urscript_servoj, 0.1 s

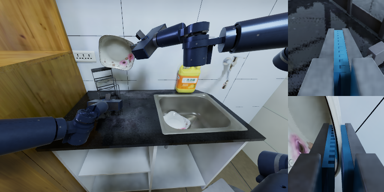R joints 44 66 144 89 47 -28 -122, 674 -191 523, 92 33 -21, 40 -76 51, 4. L joints -32 108 49 -73 -50 31 -116, 712 -48 206, 84 -34 -41, -38 -93 0, 0. Torso joints 268. Base. Head -23 31. Camera 143 -29 572, 79 -33 -52, -38 -92 1
servoj([0.7732, 1.1542, 2.5142, 1.5593, 0.8241, -0.4883, -2.1328]) # right
rq_move(245) # right
servoj([-0.5654, 1.8771, 0.8492, -1.2685, -0.8705, 0.5413, -2.0192]) # left
rq_move(255) # left
set_torso([0.268])
set_base([0.000, 0.000, 0.0000])
set_head([-0.4011, 0.5494])

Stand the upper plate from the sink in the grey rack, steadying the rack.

servoj([0.7647, 1.1955, 2.4399, 1.4621, 0.7552, -0.3266, -2.0636]) # right
rq_move(255) # right
set_base([0.000, 0.000, 0.0003])
set_head([-0.3991, 0.5490])
